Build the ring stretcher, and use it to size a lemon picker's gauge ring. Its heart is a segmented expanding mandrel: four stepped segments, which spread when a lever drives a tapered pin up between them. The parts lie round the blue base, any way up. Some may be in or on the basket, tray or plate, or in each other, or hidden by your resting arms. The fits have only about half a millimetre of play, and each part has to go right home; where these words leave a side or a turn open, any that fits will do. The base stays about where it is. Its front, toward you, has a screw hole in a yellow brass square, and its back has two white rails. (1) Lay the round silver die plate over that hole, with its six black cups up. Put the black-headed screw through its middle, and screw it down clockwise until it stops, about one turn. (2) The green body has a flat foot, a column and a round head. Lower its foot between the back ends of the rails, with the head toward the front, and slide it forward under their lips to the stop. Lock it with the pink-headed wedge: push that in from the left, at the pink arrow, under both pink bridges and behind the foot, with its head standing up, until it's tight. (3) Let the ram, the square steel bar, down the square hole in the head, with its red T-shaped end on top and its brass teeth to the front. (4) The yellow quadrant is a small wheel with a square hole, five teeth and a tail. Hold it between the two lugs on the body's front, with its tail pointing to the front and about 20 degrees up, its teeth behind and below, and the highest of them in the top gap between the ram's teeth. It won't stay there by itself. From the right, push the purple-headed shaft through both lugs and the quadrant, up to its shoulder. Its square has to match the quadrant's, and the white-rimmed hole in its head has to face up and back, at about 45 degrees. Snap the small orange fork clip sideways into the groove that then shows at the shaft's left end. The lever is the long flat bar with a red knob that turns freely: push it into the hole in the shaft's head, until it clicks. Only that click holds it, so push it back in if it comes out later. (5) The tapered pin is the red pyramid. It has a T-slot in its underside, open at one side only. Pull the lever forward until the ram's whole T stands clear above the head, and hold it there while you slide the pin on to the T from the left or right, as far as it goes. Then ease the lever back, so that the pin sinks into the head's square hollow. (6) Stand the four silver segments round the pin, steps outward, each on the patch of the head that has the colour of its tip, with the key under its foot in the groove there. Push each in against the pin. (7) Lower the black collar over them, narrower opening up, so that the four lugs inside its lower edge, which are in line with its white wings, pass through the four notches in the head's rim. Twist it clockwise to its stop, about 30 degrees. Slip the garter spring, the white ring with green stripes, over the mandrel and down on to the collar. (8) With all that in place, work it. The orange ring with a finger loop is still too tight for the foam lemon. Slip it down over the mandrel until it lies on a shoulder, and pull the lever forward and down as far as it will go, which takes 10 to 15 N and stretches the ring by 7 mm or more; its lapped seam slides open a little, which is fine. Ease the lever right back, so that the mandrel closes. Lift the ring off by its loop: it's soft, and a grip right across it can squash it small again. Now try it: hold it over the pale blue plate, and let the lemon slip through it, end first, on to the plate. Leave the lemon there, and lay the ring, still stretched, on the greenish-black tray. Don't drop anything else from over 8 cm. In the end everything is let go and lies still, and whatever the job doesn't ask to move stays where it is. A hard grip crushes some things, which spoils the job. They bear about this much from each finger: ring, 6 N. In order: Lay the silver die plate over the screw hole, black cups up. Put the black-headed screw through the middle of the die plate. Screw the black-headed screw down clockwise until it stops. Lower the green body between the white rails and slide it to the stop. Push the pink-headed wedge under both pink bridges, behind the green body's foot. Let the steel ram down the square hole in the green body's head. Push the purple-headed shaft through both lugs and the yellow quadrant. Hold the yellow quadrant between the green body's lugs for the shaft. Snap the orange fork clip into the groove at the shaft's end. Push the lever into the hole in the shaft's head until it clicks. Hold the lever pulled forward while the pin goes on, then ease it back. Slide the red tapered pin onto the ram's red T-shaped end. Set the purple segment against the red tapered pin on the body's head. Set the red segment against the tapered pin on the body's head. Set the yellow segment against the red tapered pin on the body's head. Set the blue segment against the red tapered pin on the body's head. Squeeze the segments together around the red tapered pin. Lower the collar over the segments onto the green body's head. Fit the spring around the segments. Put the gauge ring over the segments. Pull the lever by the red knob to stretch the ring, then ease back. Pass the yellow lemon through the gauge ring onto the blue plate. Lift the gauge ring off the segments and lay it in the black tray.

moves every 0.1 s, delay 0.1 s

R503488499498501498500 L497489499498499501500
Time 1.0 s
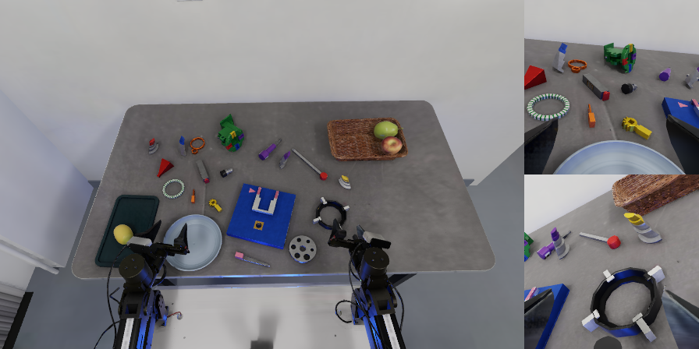C558 R560721344488529595588548497085 L426712342523518596596482480085

R506476497496501495500 L493478498496497502500
R511458497495502492500 L488462498493495504500
R514451496493502490500 L485456498490494505500
R515448497491502489500 L484454499489493505500
R513451497489501489500 L484457500488493505500
